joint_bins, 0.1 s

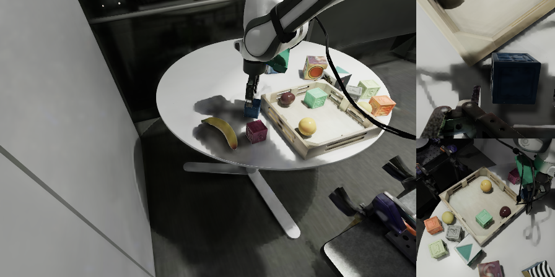R joints 5 47 8 -89 -8 135 -29, 683 141 66, -1 1 -100, -72 69 2, 83. Camera 147 533 547, 65 -25 -72, -42 -90 -7

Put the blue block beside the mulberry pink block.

128 129 128 126 128 131 128 243
